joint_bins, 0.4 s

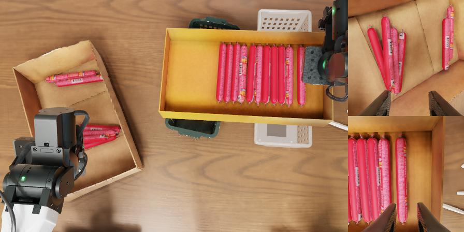R joints 5 101 89 -60 1 6, 396 -233 193, 33 -1 -95, -6 -100 -1, 21. L joints -3 62 48 -51 -17 -95, 248 289 167, 41 28 -87, 90 4 43, 36. Camera 144 -3 875, 21 9 -97, 2 -100 -9

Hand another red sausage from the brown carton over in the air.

128 128 129 127 128 128 54 128 128 128 128 128 128 98
